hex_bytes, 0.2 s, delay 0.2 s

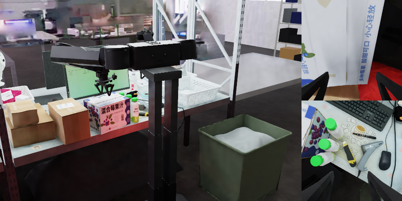R -49 575 2075, -38 91 18, 43 0 90, 59. L -295 625 1849, 7 100 -4, 73 -8 -68, 80. Base. Camera 876, 0 34 94, 100 0 0

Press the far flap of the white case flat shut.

80080080080080080065677186C7148BB91172033A800800800
